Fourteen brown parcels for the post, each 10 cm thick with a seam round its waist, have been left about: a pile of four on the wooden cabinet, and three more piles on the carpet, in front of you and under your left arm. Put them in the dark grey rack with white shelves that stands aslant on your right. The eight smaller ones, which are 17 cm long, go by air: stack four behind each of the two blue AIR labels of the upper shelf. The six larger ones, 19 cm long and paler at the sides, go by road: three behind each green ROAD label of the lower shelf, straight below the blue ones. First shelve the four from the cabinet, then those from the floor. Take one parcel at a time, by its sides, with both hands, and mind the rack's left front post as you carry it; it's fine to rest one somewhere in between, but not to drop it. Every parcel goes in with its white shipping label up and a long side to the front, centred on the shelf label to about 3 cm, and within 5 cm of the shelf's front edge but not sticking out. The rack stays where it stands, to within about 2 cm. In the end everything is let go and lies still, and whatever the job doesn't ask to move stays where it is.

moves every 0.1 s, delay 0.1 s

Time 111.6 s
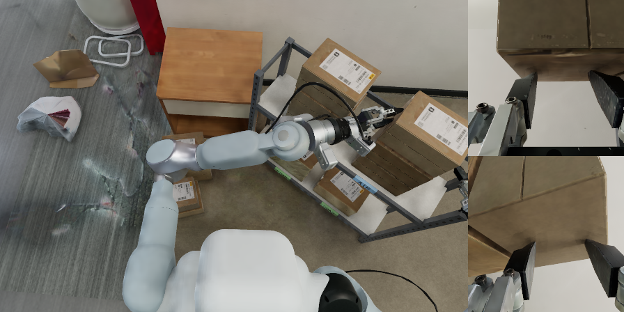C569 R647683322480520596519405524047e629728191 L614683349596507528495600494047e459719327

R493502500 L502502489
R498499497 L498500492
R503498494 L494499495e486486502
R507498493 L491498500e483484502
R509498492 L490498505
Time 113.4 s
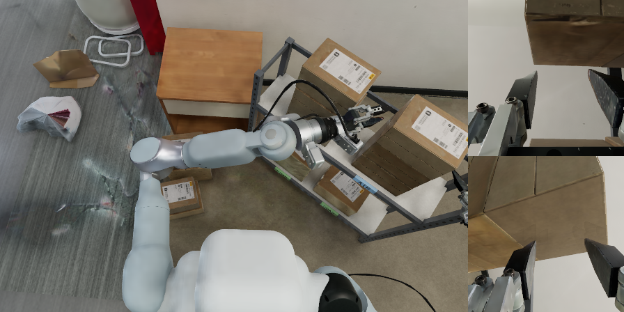C569 R646687315476520595519405525047e623730186 L604681349596504528499599489047e448716327

R471529471497496502500e467507470 L446477493484495487500e464524485
R466532474496495503500e465502469 L441476491483495485500
R462536480494495504500 L437478494482496484500
R461536485494494504500 L436480495482497484500
R457537494494493504500 L434484500483497484500
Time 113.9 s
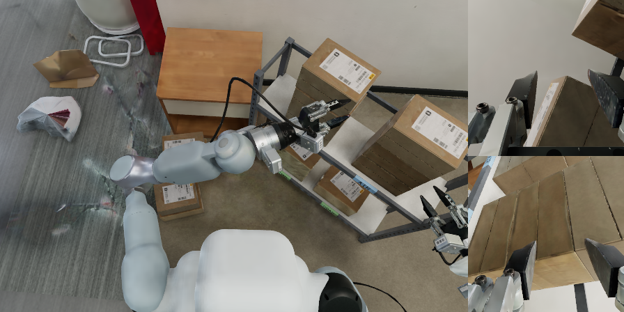C569 R630702302468524592522408532047e608734174 L575671348593491537525588459047e431731318

R456538501493493504500e481495485 L433488501485498483500
R452540510493492504500e490492490 L432497506487498483500
R452542517492492505500 L432504508488498483500
R450540524492492506500 L435515511490497485500
R449539528493492506500 L438521512493496486500
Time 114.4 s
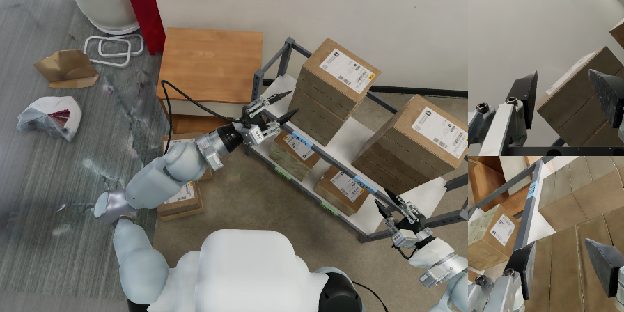C569 R608722306455531584525415546047e602734171 L540668351586475543549563440047e415751295

R448538531494493505500 L444530512495495488500
R449537532494494505500 L447536511497495489500
R448536530496494505500 L453544508498494492500
R447537529496494504500 L455551508498492494500
R446537526497495503500 L460557504499491497500
